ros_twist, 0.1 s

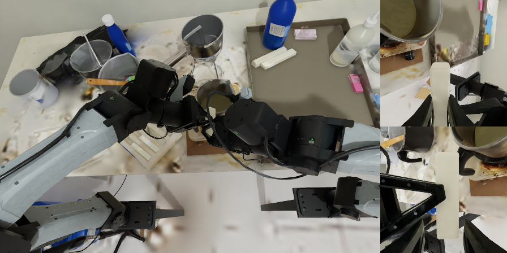R 177 8 238, 42 61 -67, -9 -71 -70, 42. L 216 23 236, 10 -70 -71, -10 -71 70, 17. Camera -8 8 727, 39 10 -92, -5 -99 -14

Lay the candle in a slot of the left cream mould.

right_twist: {linear: {x: -0.010, y: -0.006, z: 0.009}, angular: {x: 0.00, y: 0.00, z: 0.00}}
right_gripper: {position: 0.042}
left_twist: {linear: {x: 0.000, y: 0.000, z: 0.000}, angular: {x: 0.00, y: 0.00, z: 0.00}}
left_gripper: {position: 0.005}
